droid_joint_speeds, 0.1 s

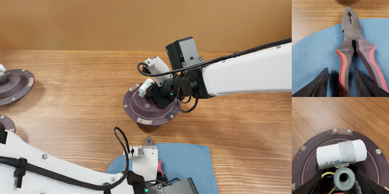R joints 25 109 64 -3 -15 -17, 416 -3 87, 47 51 -72, 74 -67 1, 39. L joints -72 101 38 -15 -40 -68, 189 16 21, 66 4 -75, 3 -100 -3, 37. Camera 1 -1 531, 67 3 -74, 3 -100 -1

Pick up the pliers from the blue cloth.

[0.00, 0.00, 0.00, 0.00, 0.00, 0.00, 0.67, 0.01, 0.00, 0.01, 0.00, 0.00, 0.01, 0.61]
